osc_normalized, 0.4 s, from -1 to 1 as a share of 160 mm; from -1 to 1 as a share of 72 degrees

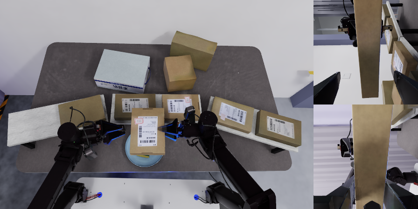R 230 -46 281, -1 100 -4, -2 -4 -100, 31. L 228 108 281, 18 -98 1, 0 -1 -100, 73. Camera -13 0 1041, 42 -4 -91, 0 -100 4

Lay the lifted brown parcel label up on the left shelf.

[0.000, 0.000, 0.000, 0.000, 0.000, 0.000, 0.56, 0.000, 0.001, -0.002, 0.000, 0.000, 0.000, -0.60]
